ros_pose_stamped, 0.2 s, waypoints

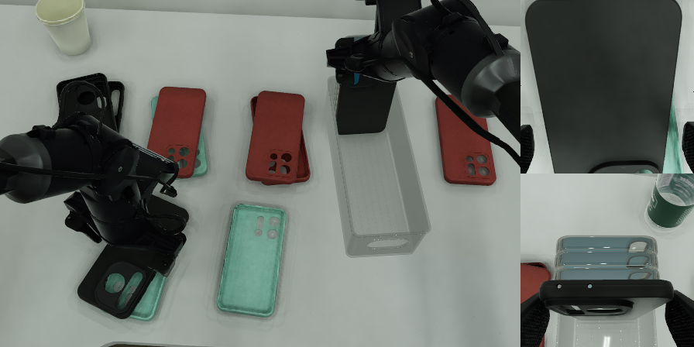R 511 -140 151, 57 8 -82, 14 -99 0, 78. L 277 157 28, -5 1 -100, -37 -93 1, 98. Camera 20 -28 691, 50 4 -86, 8 -100 0
right_pose: {position: {x: 0.5110, y: -0.1403, z: 0.1509}, orientation: {x: -0.951, y: -0.069, z: -0.300, w: 0.022}}
right_gripper: {position: 0.0784}
left_pose: {position: {x: 0.2769, y: 0.1570, z: 0.0285}, orientation: {x: -0.982, y: 0.187, z: 0.024, w: 0.002}}
left_gripper: {position: 0.0985}

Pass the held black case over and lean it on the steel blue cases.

right_pose: {position: {x: 0.5110, y: -0.1403, z: 0.1509}, orientation: {x: -0.951, y: -0.069, z: -0.300, w: 0.023}}
right_gripper: {position: 0.0708}
left_pose: {position: {x: 0.2768, y: 0.1571, z: 0.0282}, orientation: {x: -0.982, y: 0.187, z: 0.024, w: 0.002}}
left_gripper: {position: 0.0964}
